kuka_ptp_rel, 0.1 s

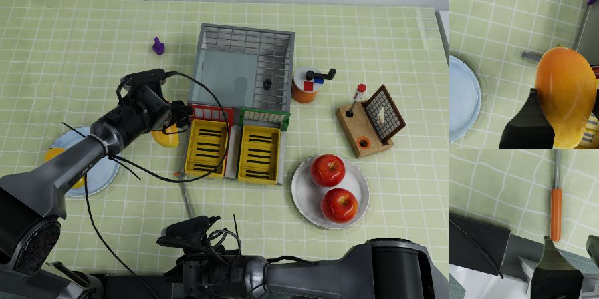R joints 87 101 -68 -14 56 76, 62 47 79, 16 6 -98, 33 -94 0, 43. L joints -32 96 -70 19 50 -54, 362 154 126, 38 6 -92, 22 -98 2, 60. Camera -6 0 850, 38 2 -92, 4 -100 0

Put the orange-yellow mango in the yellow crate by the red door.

R: GRIP(41.5)
L: PTP_REL {A1 -1.96, A2 0.71, A3 -0.39, A4 -0.70, A5 1.11, A6 0.62}
L: GRIP(49.6)
